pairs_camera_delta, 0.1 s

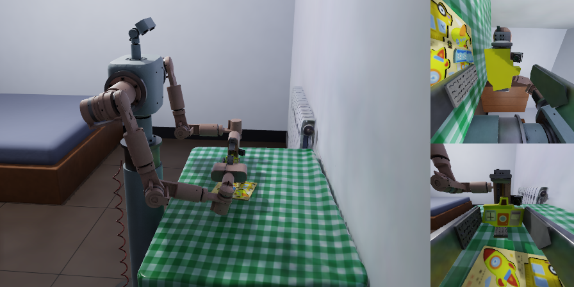R 74 80 1979, 10 -32 94, 100 4 -9, 63. L 74 70 1998, -11 32 -94, 1 -94 -33, 82. Camera 869, 0 -94 -34

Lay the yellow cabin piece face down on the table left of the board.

R: position x=+2 y=-3 z=-1 rotation rx=+0.0 ry=+0.1 rz=-0.3 grip=-5 | L: position x=-1 y=+1 z=-4 rotation rx=+0.0 ry=-0.3 rz=-0.1 grip=-1
